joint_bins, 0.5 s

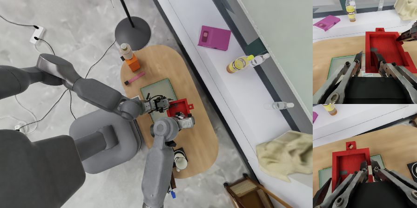R joints -18 70 -40 80 103 -18 71, 560 -48 150, 47 -7 -88, -15 -99 0, 14. L joints 47 -63 25 -93 -48 18 -41, 528 65 145, 78 -13 -61, -16 -99 0, 32. Camera 411 54 841, 2 6 -100, 93 -37 0

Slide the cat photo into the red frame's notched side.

128 128 128 128 128 129 130 88 128 127 128 128 129 128 127 0
